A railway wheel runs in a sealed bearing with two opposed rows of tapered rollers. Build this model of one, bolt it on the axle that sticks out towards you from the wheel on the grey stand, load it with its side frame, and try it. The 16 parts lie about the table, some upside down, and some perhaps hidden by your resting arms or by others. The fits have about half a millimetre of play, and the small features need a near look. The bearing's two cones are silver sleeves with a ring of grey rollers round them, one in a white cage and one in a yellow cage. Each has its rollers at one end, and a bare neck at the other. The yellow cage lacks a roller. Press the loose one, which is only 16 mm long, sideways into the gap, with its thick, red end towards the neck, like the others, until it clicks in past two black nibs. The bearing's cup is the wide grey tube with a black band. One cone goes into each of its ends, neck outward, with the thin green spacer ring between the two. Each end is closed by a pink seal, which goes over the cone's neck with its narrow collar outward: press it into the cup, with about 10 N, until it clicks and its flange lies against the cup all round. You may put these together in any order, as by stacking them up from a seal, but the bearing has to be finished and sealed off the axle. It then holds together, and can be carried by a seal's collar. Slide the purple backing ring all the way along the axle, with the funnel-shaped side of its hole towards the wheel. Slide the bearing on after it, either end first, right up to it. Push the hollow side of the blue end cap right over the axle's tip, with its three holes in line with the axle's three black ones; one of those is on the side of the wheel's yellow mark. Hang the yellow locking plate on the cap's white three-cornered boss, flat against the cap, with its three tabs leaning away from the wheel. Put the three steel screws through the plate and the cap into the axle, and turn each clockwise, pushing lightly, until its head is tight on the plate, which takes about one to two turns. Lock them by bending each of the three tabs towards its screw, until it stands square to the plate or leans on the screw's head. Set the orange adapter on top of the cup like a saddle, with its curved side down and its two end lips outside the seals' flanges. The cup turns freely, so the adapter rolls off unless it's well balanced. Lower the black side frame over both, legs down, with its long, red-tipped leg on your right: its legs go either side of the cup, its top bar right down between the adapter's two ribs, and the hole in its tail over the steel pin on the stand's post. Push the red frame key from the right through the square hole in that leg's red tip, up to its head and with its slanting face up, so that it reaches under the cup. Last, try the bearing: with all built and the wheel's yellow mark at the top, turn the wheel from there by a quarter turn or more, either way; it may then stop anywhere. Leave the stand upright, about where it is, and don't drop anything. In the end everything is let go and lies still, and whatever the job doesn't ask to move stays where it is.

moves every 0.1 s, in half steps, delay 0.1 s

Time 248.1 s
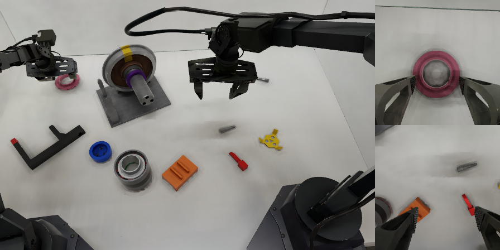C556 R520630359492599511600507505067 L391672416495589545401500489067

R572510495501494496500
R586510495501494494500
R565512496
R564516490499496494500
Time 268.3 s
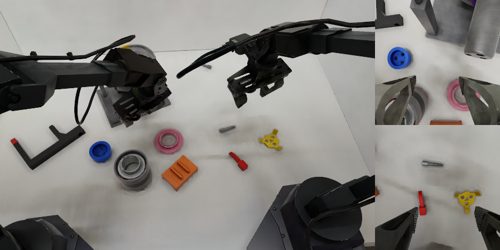C556 R540636361496599511588498548067 L464650357470594515425486435067

R453508513500480500500 L435490488488506496500
R447512516500476498500 L434486480489512494500
R435516514500470498500 L420478480487512492500
R452508511500478500500 L437490486491506495500
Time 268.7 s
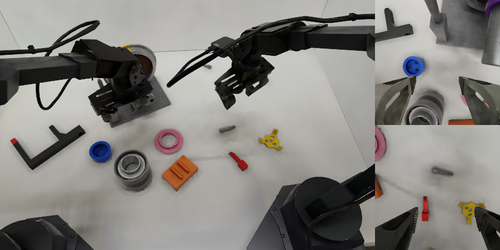C556 R532639363496600509581498559067 L453645356474596512420485442067

R450510509500480500500 L438492480491506495500
R444514508500476498500 L438490470491514493500
R433520504500470498500 L424484466491516493500
R449510504502478500500 L441494477493506495500
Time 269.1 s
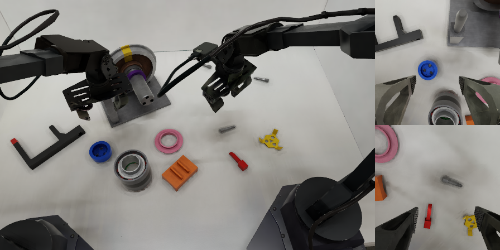C556 R524643364496600507572498570067 L443640353480597509414487451067

R449512502500478500500 L444496471493508493500
R443514503500476500500 L441494461493516491500
R432522498500472498500 L428488457495516491500
R448512498502480500500 L446498468495508493500
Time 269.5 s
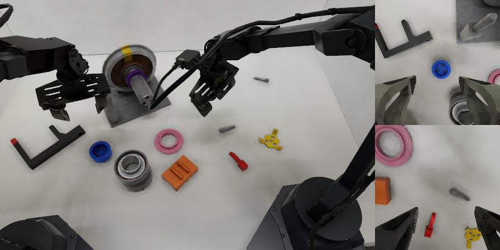C556 R515647364497600505561499579067 L433636349485599509409490461067

R446514494502478500500 L451500464497510493500
R440520495500474500500 L451498452499518492500
R429526489500470500500 L437494446501518492500
R424528482500468498500 L441498449501516492500
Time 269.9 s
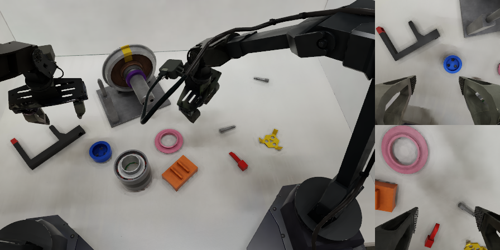C556 R507652363497600503550499587067 L424632342491599511404495472067

R424530482500468498500 L453502450501514494500
R430528481500470500500 L462506456501514494500
R451514489502480500500 L478512470501508496500
R461510490502484502500 L485516479
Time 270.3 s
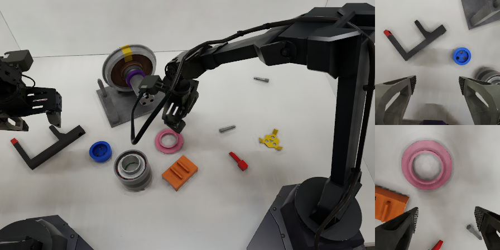C556 R496659359499600501534500594067 L416629335496599516401498484067

R461508490502484502500 L492516485496500497500
R461508490502484502500 L492518485
R463506488502486502500 L492518487496500497500
R469502491502488502500 L492518489
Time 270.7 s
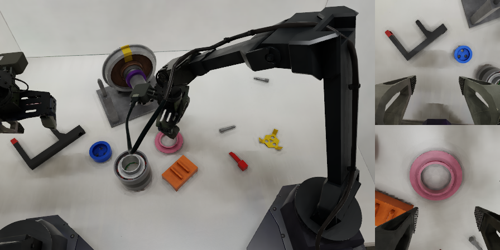C556 R491662357500600500526500596067 L415628333496598517401499486067

R473498492502490502500 L493518491
R481496495502494502500 L495520491494498497500
R480494497502494502500 L497520493494498497500
R478494497502492502500 L497520493494498499500
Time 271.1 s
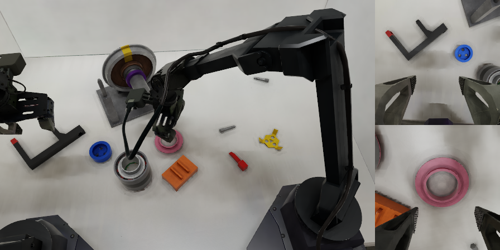C556 R489664356500600500522500597067 L415628332497598518401499487067

R477496494502492502500 L497520493494496499500
R477496492502492502500 L497520493494496499500
R483494495502494502500 L496516497
R484490498 L498510498
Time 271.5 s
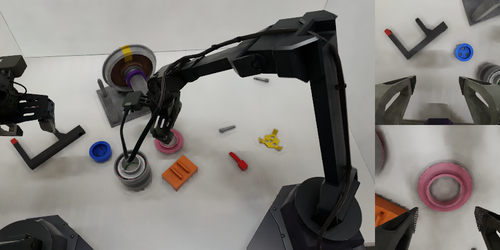C556 R487665355501600499520500598067 L414630332497599517401499487067

R488488500 L498506498
R488488500 L498504498
R488486500
R490488498
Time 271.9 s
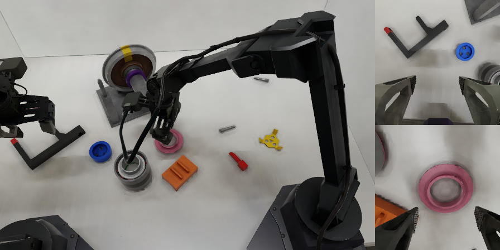C556 R487666355501600499519500598067 L414631332497599516401499486067

R492488499
R494490501
R498492502
R496490501
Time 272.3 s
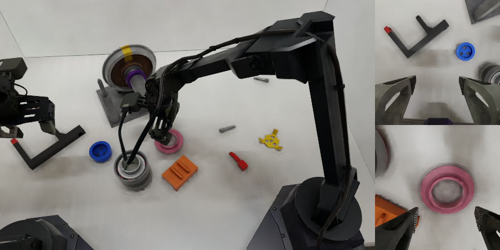C556 R486665354500600500518500598067 L414631332497599515401499486067

R498492502
R496494501
R498496502
hold
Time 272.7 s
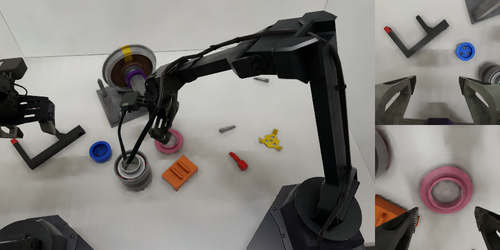C556 R485664355500600500518500598067 L414631332497599515401499486067

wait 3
R500510502500490500500
R499518504502484500500
R499524504502482498500
R502524500500488498500
R505528497499494496500
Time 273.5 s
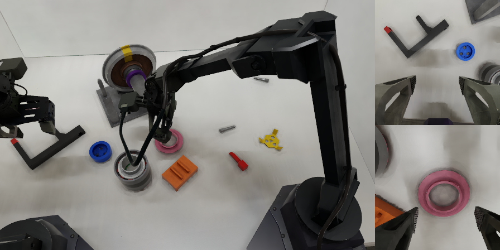C556 R484665356498600502509498600067 L414631332497599515401499486067

R505530497497496495500
R505534495497496495500
R505534497
R505528497
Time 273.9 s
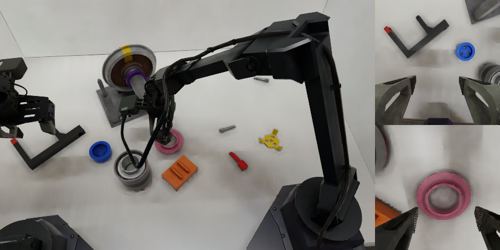C556 R484667356498600502507499600067 L414631332497599515401499486067

R505524497
R507520497
R507518495
R507518495
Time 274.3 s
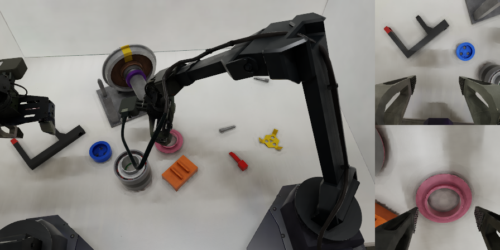C556 R484668356498600502507498600067 L414631332497599515401499486067

R507518495
R505512497
R504508499
R502504498
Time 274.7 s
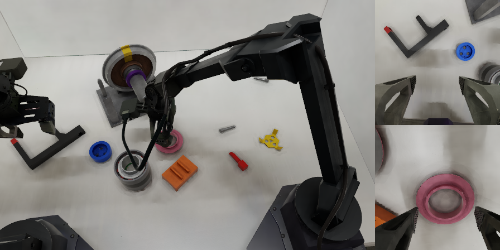C556 R485670355499600501507499600067 L414631332497599515401499486067

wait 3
R502504500
R500506500
R500512500
R500516500
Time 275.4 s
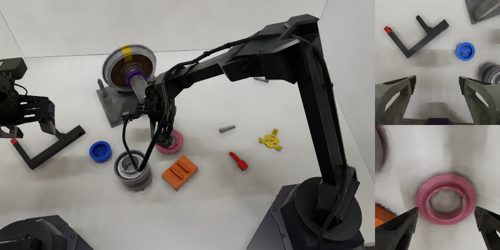C556 R485671355500600500507500600067 L414631332497599515401499486067

R500514502
R502514500
R502514500
R502514502
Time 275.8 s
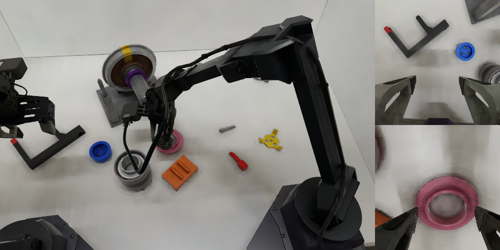C556 R485674355500600501506500600067 L414631332497599515401499486067

R502512500
R502510500
R502504502
hold
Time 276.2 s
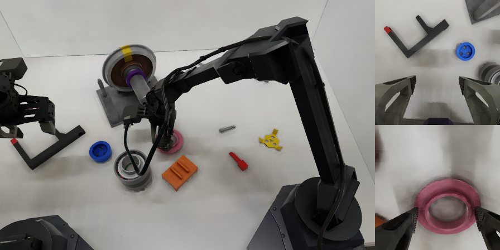C556 R485675355500600500506500600067 L414631332497599515401499486067

hold
hold
R502500502500498500460
R502500500500500500460
R502500502500500500460
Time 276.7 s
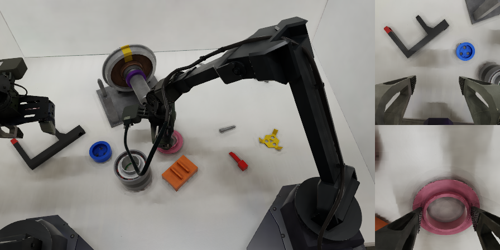C556 R485676355500600500506500600058 L414631332497599515401499486067

R502500502500500500460
R502500500500500500460
R500482500
R502466500
R500448502
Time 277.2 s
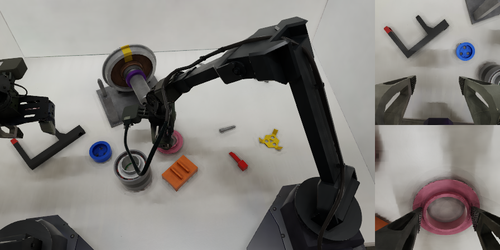C556 R485675355501600500506500600058 L414631332497599515401499486067

R497436504
R495452503
R495470503
R495480503
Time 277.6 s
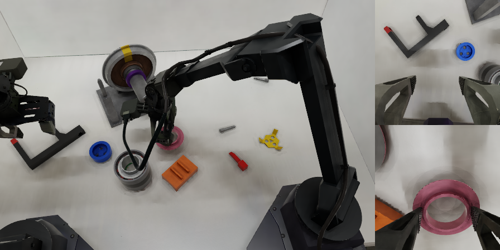C556 R486669355501600500506500600058 L414631332497599515401499486067

R495482503
R495482503
R494482501
R495486503
